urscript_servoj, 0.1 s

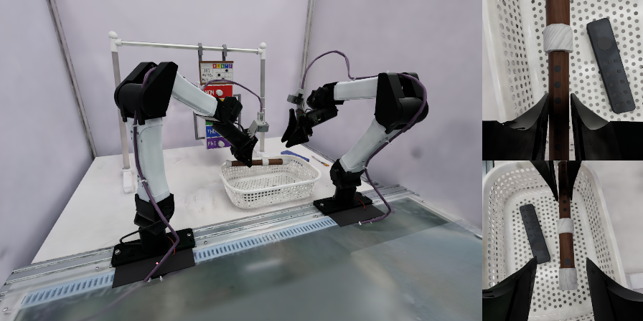R joints -3 59 49 -62 -65 -72, 186 -174 191, 17 90 -40, 98 -18 1, 51. L joints -50 93 64 -23 28 41, 214 -41 115, -2 -72 -69, -98 14 -12, 20. Camera -499 243 456, 86 -30 -40, -33 -94 0
servoj([-0.0464, 1.0338, 0.8530, -1.0799, -1.1426, -1.2489]) # right
rq_move(110) # right
servoj([-0.8752, 1.6262, 1.1255, -0.4035, 0.4943, 0.7221]) # left
rq_move(197) # left

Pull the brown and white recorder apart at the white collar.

servoj([0.0168, 1.0147, 0.7998, -0.9549, -1.1109, -1.1192]) # right
rq_move(107) # right
servoj([-0.8773, 1.5855, 1.1536, -0.4551, 0.5356, 0.7460]) # left
rq_move(255) # left
